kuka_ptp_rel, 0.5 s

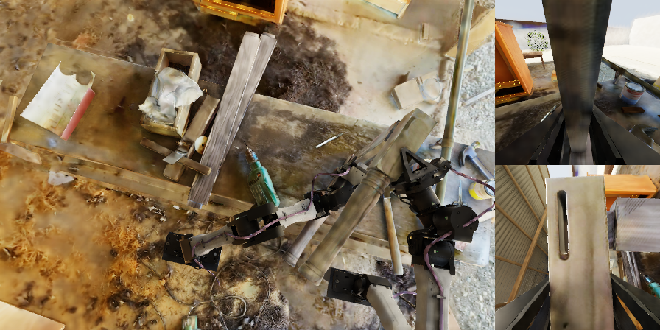R joints 2 63 62 4 -35 90, 353 -201 453, 80 60 5, 7 -1 -100, 59. L joints -60 138 95 34 -34 -6, 407 -201 169, 90 -42 -13, -42 -91 1, 27. Camera 97 123 1138, 22 5 -97, 21 -98 0

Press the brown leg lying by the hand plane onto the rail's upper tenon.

R: PTP_REL {A1 0.59, A2 0.63, A3 -1.05, A4 1.65, A5 -0.05, A6 0.68}
R: GRIP(18.3)
L: PTP_REL {A1 -0.46, A2 0.01, A3 0.13, A4 0.12, A5 1.66, A6 -0.09}
L: GRIP(22.2)
